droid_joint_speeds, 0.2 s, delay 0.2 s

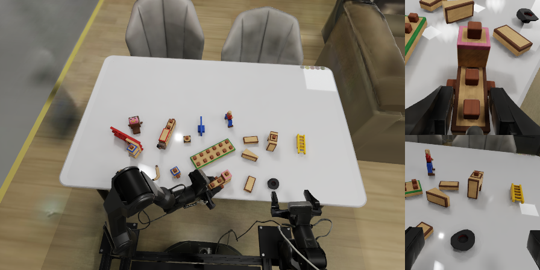R joints 4 -2 0 2 21 -1, 169 -273 126, 94 9 -34, 11 -99 4, 96. L joints -53 112 -27 6 -48 -8, 223 -13 29, 51 -70 -50, -81 -59 1, 31. Camera -101 13 960, 51 4 -86, 7 -100 0

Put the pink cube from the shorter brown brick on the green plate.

[0.12, 0.22, -0.12, -0.01, -0.21, -0.13, 0.06, 0.00, -0.21, -0.01, 0.00, 0.19, -0.02, 1.00]
